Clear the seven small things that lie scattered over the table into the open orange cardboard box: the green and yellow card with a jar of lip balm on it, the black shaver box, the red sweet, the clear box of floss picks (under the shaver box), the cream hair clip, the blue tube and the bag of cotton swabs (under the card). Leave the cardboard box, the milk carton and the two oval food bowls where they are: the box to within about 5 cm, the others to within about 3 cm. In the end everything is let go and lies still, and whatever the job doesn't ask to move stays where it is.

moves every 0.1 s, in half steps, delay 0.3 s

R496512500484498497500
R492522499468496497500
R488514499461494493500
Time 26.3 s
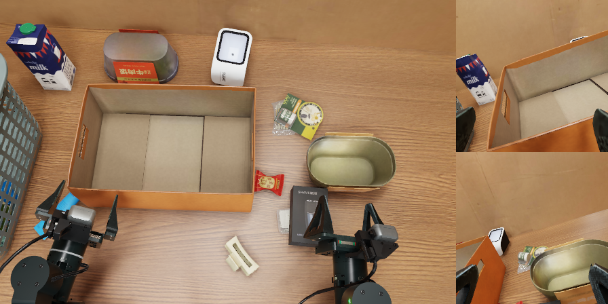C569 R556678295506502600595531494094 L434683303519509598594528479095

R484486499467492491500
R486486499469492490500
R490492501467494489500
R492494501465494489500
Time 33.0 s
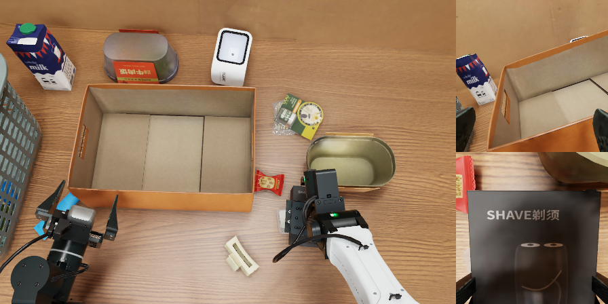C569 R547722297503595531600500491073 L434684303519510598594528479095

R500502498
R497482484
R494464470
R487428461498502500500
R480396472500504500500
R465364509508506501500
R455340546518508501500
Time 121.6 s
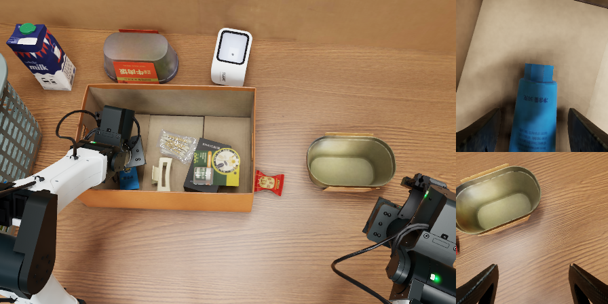C569 R577679289522582553592501460060 L437727336490590542597500523053

L502496506
L500494506
L500496506
L502494506
L500496506
L500498504
hold
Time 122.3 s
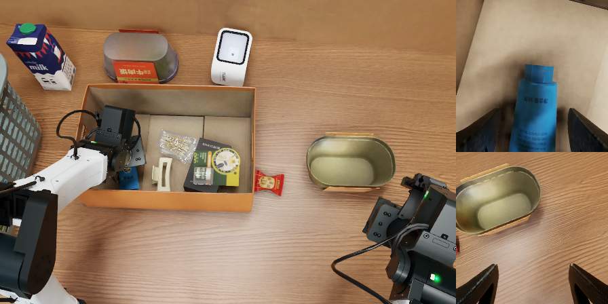C569 R577679289522582553592501460060 L437727337490590542597500524053

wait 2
L500476506508500497500
L503454512514500497500
L515420511510514501500
L527390508507526507500
L553378506505540510500
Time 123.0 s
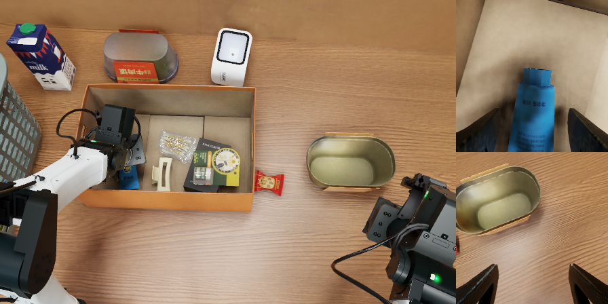C569 R577679289522582553592501460060 L437727337490590543597500524053

L571382504503548510500
L582392495499552512500
L588398491499554510500
L590402491503552508500
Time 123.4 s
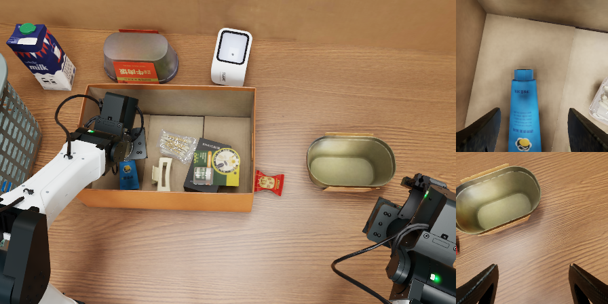C569 R577679289522582553592501460060 L442714337492591542599504512053

L587406489503552508500
L581416487502548506500
L575426488502544504500
L573442484498542506500
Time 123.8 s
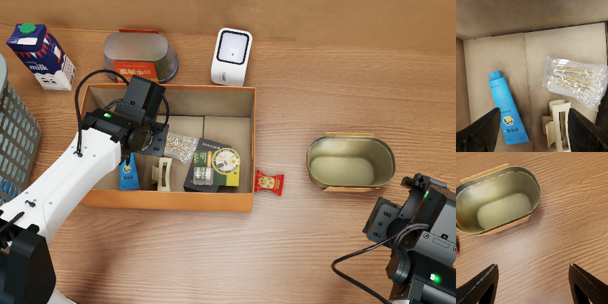C569 R577679289522582553592501460060 L456700336496592539598511484053

L575454482496540506500
L579466482494542506500
L579470482494542506500
L581476480496544506500
